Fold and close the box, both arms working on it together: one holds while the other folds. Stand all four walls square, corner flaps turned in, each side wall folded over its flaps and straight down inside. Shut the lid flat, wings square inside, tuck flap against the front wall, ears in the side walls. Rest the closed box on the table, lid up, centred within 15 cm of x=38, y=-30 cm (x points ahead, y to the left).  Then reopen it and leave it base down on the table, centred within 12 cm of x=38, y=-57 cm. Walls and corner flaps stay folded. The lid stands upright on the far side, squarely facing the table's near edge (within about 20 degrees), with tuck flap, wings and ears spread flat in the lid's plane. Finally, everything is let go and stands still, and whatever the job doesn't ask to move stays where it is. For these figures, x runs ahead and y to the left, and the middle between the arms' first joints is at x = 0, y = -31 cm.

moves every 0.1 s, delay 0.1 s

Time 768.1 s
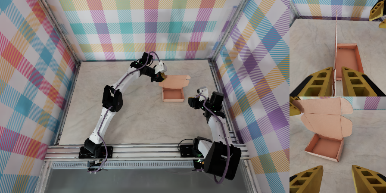C559 R575705371468555578594511531046 L533701406585553498500495400016

L501494503
L501495502
L501495501
L501496501501500500512
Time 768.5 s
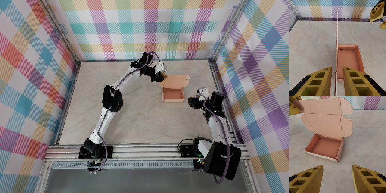C559 R575705371468555578594511531046 L534701406585552498500497400018

L500496501501500500512
L500499500500500500507
L499506498
L499508498
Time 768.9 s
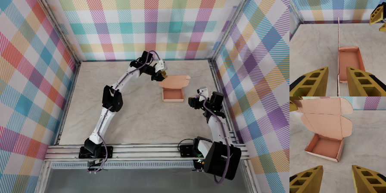C559 R575705371468555578594511531046 L534698407586551500500499400030

L499508498
L499508498498500502512
L499508498498500502512
L499507498498500502506
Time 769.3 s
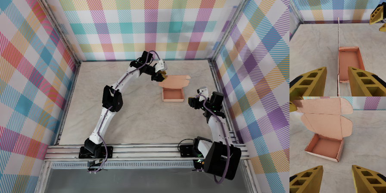C559 R575705371468555578594511531046 L534698407586551500500499400038

L499507498
L499506499
L499506499
L489498500499500500507
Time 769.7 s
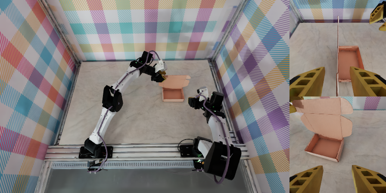C559 R575705371468555578594511531046 L534698407586552500500498400041

L478491500499500500507
L471482499500501500511
L463464501502500498508
L458448501505501495514
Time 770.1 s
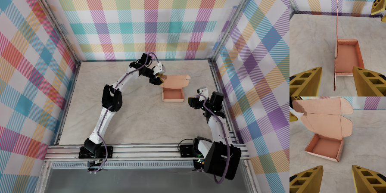C559 R575705371468555578594511531046 L529705407583556497501493400053

L458442497505502494510
L463443494505503494505
L475454492504503494500
L480461490502503495510
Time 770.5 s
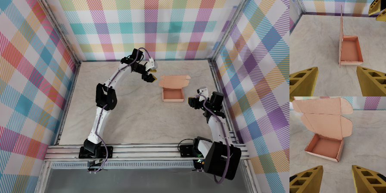C559 R575705371468555578594511531046 L517697409583555500503496400065

L482465490502503495510
L481464491502503495505
L481462492503502495500
L483460493503502495500
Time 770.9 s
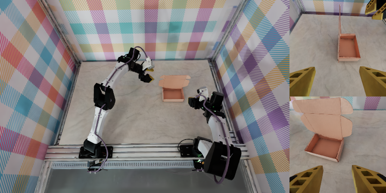C559 R575705371468555578594511531046 L512696408583556498501494400074

L486459492504502494500
L488459492504502494500
L489457493505502494500
L488457493505501494500
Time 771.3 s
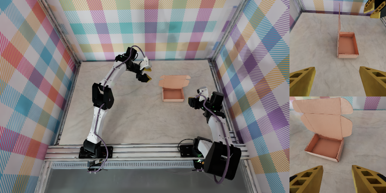C559 R575705371468555578594511531046 L509695408583556497501493400074

L490458494505501494500
L492458494505501494500
L494460494505501494500
L496462494505502494500
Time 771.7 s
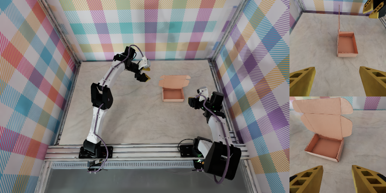C559 R575705371468555578594511531046 L507694408583556497501493400074

L496462495505501494500
L497462495505501494500
L497464496505501494500
L498473497504501495500
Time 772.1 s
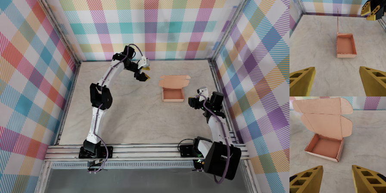C559 R575705371468555578594511531046 L506690407584554498500495400074

L500487499502501497500
hold
L501508501
L500510502
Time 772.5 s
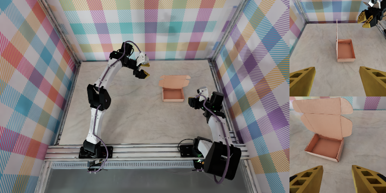C559 R575705371468555578594511531046 L506682406586550499499499400074

L501510502
L501509502
L501509502
L501509502
L501509502
L501509502
L500508502
L500506501
L500503501
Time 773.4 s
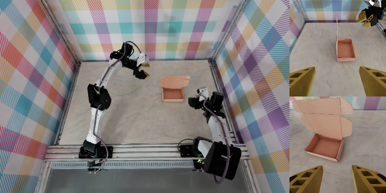C559 R575705371468555578594511531046 L506684407586551498499498400074

hold
hold
hold
hold
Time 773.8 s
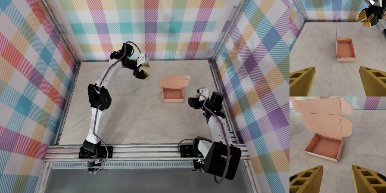C559 R575705371468555578594511531046 L506684407586551498499498400074

hold
hold
hold
hold
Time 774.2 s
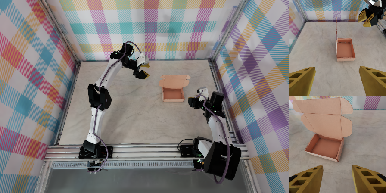C559 R575705371468555578594511531046 L506684407586551498499498400074

hold
hold
hold
hold
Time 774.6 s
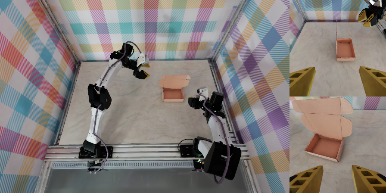C559 R575705371468555578594511531046 L506684407586551498499498400074

done
